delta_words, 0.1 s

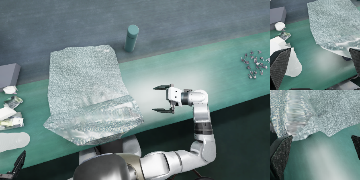R 180 661 119, -85 52 6, 9 2 100, 81. L -305 589 -69, 11 58 81, 99 -6 -9, 82. Camera 847, 14 96 23, 99 -14 0

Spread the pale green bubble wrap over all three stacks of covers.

R right 13 up 2 away 10 cw 4 tipleft 1 open 1 L right 0
